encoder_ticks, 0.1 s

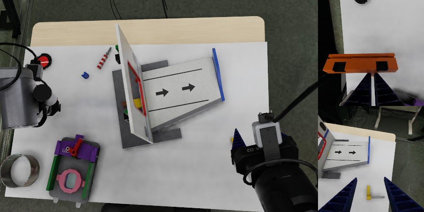R joints 49 -65 0 -138 -9 19 -50, 244 -319 201, 72 19 -66, 26 -97 0, 58. L joints -61 49 -89 -99 47 78 7, 311 257 69, 14 34 -93, 6 -94 -34, 8. Camera 155 -203 856, 21 13 -97, 3 -99 -13
2605,1312,2050,480,1941,2270,1474,58,1356,2600,1031,924,2588,2935,2132,8

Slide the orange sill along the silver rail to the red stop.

2605,1312,2050,480,1941,2270,1474,58,1323,2596,1028,972,2690,2918,2319,0
